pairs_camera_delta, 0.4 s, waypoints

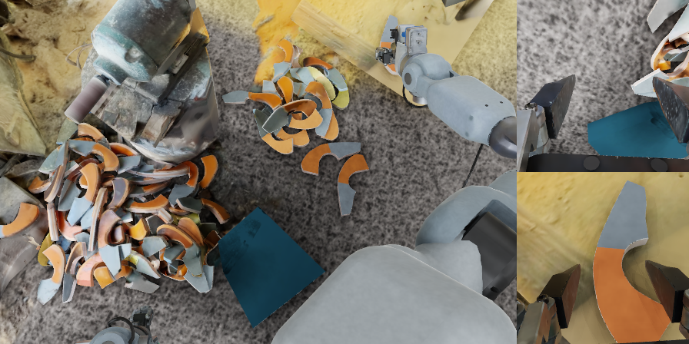R 346 -329 1498, -7 -40 91, 100 -9 3, 58. L -226 337 1208, 2 13 99, -12 -98 13, 65. Camera 1448, 0 -28 -96

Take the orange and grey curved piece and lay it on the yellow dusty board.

R: position x=-1 y=-3 z=-61 rotation rx=+0.2 ry=-0.2 rz=-0.5 grip=+1 | L: position x=+0 y=+0 z=+0 grip=-1
